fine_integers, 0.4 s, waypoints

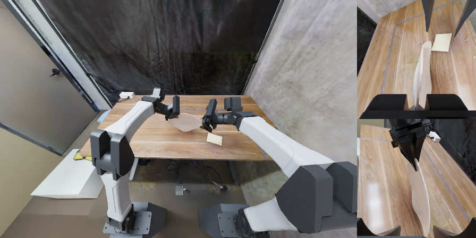R 426 -115 198, 45 73 -51, 89 -35 29, 58. L 490 44 185, 28 -75 -60, -91 -2 -40, 3. Camera 30 15 650, 69 3 -72, 2 -100 -2
42643,-11548,19823,-19211,-15573,-13370,5806,49018,4417,18540,16594,-19704,12059,279

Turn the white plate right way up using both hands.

45194,-9921,22772,-18932,-17004,-13637,5807,48934,4258,18738,16571,-19756,12147,0
